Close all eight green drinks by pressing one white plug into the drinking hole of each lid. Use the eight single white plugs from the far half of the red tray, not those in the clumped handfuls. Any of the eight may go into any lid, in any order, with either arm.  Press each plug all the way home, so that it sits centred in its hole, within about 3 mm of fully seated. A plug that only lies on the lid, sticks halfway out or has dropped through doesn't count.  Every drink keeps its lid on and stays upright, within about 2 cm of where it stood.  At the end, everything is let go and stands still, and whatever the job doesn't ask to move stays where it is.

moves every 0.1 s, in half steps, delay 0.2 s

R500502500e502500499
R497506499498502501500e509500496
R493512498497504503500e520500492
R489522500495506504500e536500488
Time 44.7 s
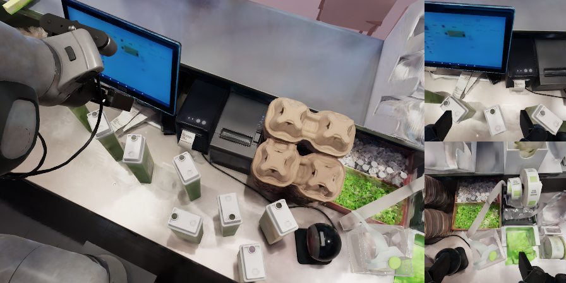C563 R613629271518588544591502458089e542581138 L448629346517588543592501461089e408579201

R485530500491508506500e554498483
R480538499490510506500e570498481
R476544499488512507500e584498480
R476550499485514506500e596498482
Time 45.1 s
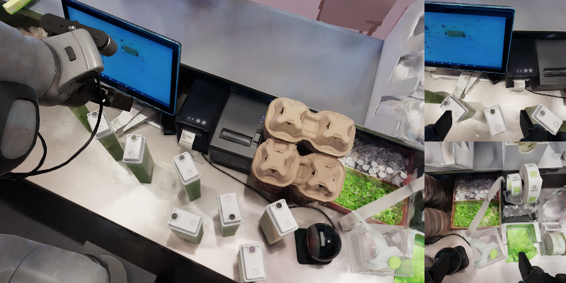C563 R611632271519589541589502455089e546581136 L448629346517588543592501461089e408579201

R476554499485516506500e604496487
R477556501484518504500e611496493
R477558502486520501500e618496499
R479558506488522498500e623496508
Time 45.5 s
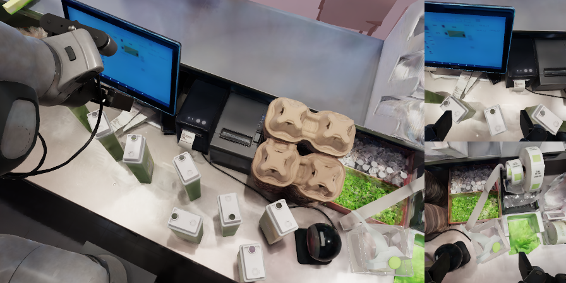C563 R608639271520592534586501448089e559582134 L448629346517588543592501461089e408579201

R480558508490522495500e626496515
R481558512493522492500e627498523
R482556515496522489500e625496533
R482552520499522487500e624496542
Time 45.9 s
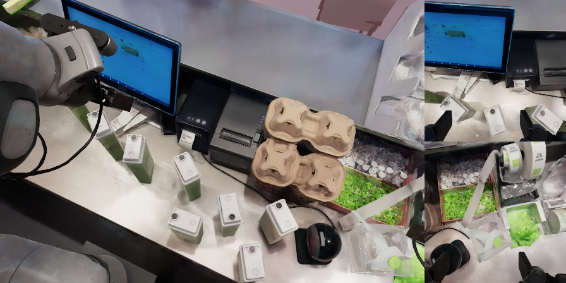C563 R604648273525593527580496440089e576582135 L448629346517588543592501461089e408579201

R482550524503522486500e619496550
R481546529506522487500e615496558
R481542533509520486500e607498563
R480536536512518487500e599498566
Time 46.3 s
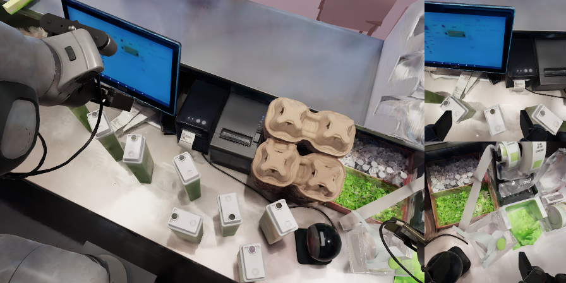C563 R601655276535590526573492432089e592582140 L448629346517588543592501461089e408579201

R478532537515516488500e589498568
R478528537517514489500e580500567
R477524535517512489500e569500565
R478522532518510491500e559500563
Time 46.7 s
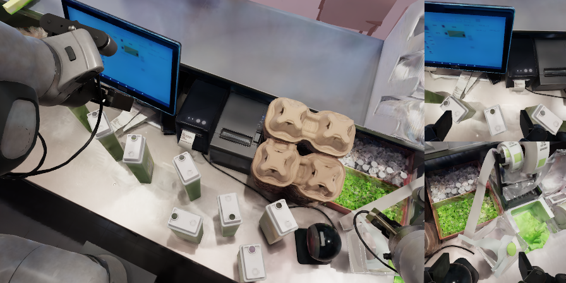C563 R597660282542585531567494426089e606582148 L448629346517588543592501461089e408579201

R481518529516510492500e550500558
R484516524515508494500e541498550
R490512519511506496500e531498541
R496510512507506495500e521498531
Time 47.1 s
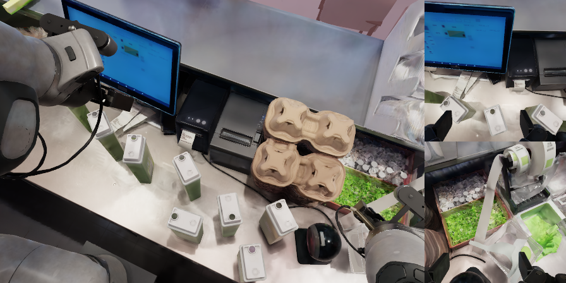C563 R592662286546581537564499423089e614583156 L448629346517588543592501461089e408579201

R502506506503504497500e512496521
R505506502
R507504502
R509506501
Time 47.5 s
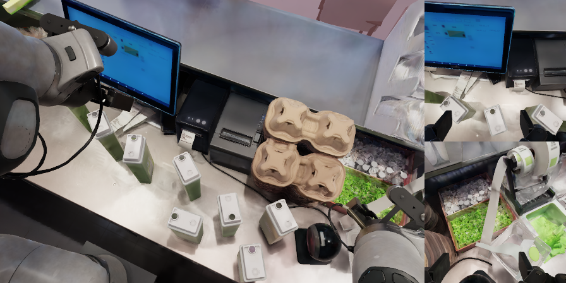C563 R591663288547579540564501423089e616583159 L448629346517588543592501461089e408579201

R509506501
R506506500
R503504501
hold
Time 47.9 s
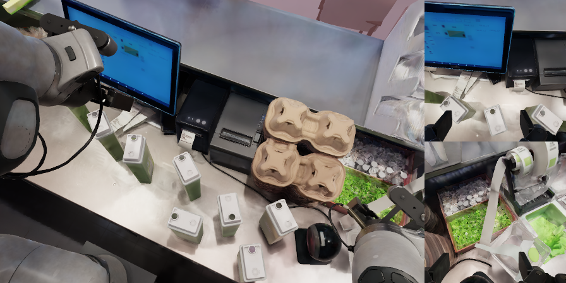C563 R592664288548579539563501422089e616583159 L448629346517588543592501461089e408579201

hold
hold
R503496501
R503496501
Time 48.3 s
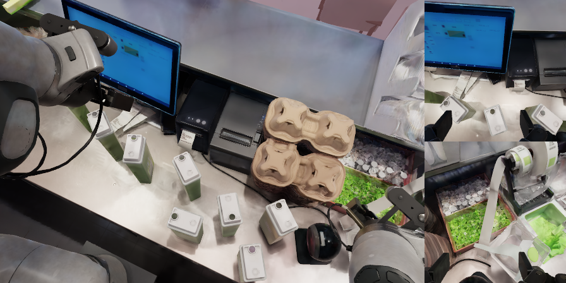C563 R591664288548579539563500422089e617582160 L448629346517588543592501461089e408579201

R503496501
R501496502
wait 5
R502504506500500500460
R506506510500498500460
